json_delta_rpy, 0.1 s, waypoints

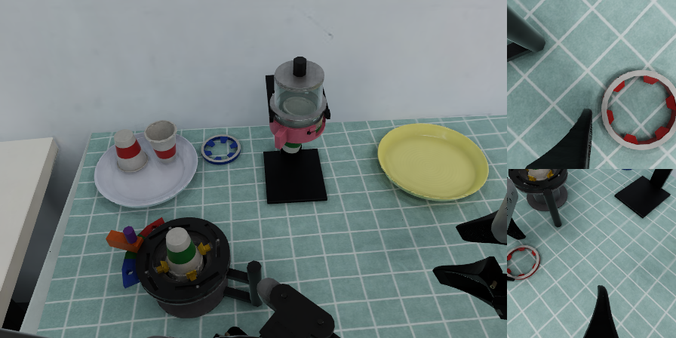R 270 -155 172, 44 59 -67, 80 -60 -1, 60. L 179 45 29, 27 -25 -93, -64 -77 2, 88. Camera 17 49 586, 68 4 -73, 1 -100 -4

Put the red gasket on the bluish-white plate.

{"right": {"position": {"x": 0.2, "y": -0.6, "z": -0.3}, "rotation": {"roll": -0.3, "pitch": -0.2, "yaw": 0.4}}, "left": {"position": {"x": 1.1, "y": -6.7, "z": -15.7}, "rotation": {"roll": 1.7, "pitch": 0.7, "yaw": 0.0}}}
